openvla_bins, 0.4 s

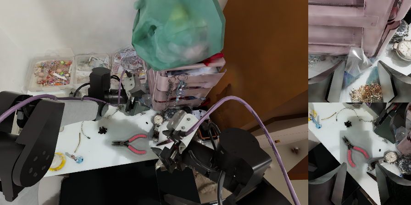R 16 105 415, -79 -32 53, 57 -70 43, 52. L -33 -5 621, 94 -3 35, 20 85 -48, 57. Camera 564, 8 -47 -88

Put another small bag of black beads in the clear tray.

128 128 128 128 128 128 153 128 128 128 128 128 128 170
